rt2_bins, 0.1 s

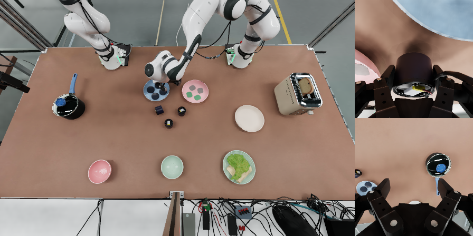R 543 -590 493, -3 -2 -100, -15 -99 2, 88. L 198 7 39, -38 41 -83, -70 -72 -3, 59. Camera 822 24 940, -33 -1 -94, 0 100 -1

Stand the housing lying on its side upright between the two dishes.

0 128 128 128 128 128 128 0 128 128 126 128 128 128 153
